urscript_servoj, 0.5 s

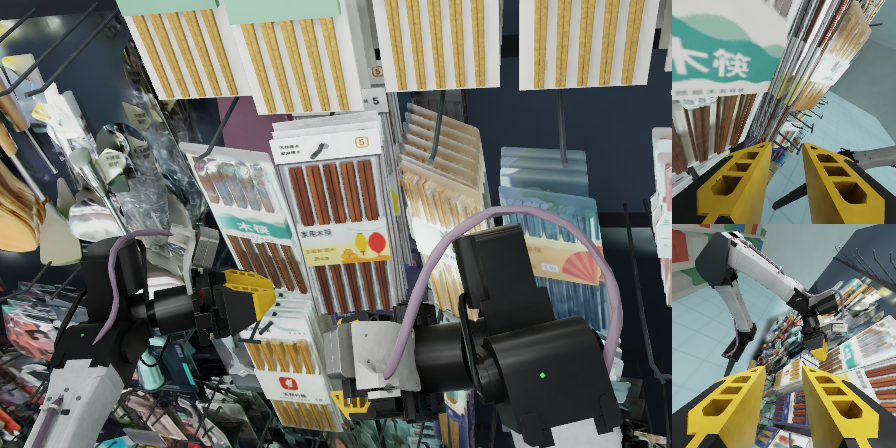R joints 20 56 94 -82 -59 -74, 89 -46 1225, 5 93 -35, 83 16 53, 35. L joints 7 56 54 -23 70 0, 258 104 1131, 43 -89 -15, -80 -45 39, 29. Camera -248 -204 1743, 69 26 -67, 19 -96 -18
servoj([0.3519, 0.9827, 1.6363, -1.4225, -1.0295, -1.2936]) # right
rq_move(159) # right
servoj([0.1221, 0.9835, 0.9439, -0.4042, 1.2141, 0.0064]) # left
rq_move(176) # left

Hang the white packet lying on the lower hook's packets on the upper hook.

servoj([0.1479, 0.9678, 0.9937, -0.5111, 1.2323, 0.1663]) # left
rq_move(173) # left
